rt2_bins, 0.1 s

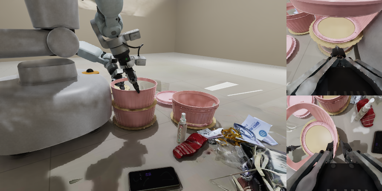R 225 -311 219, 38 -1 -92, -34 -93 -13, 22. L 279 -73 123, -3 -82 -57, -100 4 -1, 0. Camera -122 -864 445, 52 77 -36, 83 -56 0

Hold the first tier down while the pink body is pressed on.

0 129 129 135 129 124 135 189 129 135 137 127 127 128 255
